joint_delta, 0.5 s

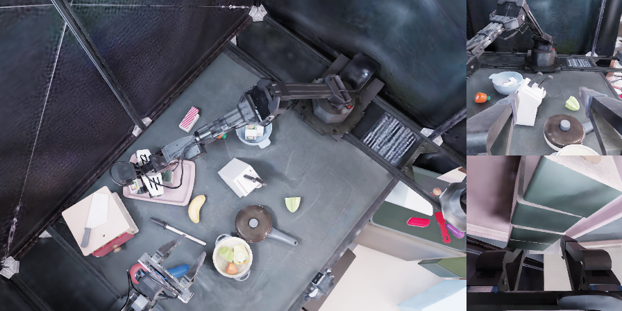R joints -27 49 -30 -2 28 4, 302 152 22, 31 59 -75, -88 47 0, 37. L joints 1 -55 69 -4 -14 -1, 7 173 281, 2 -100 -1, -100 -2 9, 59. Camera -121 151 1301, 19 -21 -96, -75 -66 -1

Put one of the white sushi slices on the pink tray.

R504480496501523500509
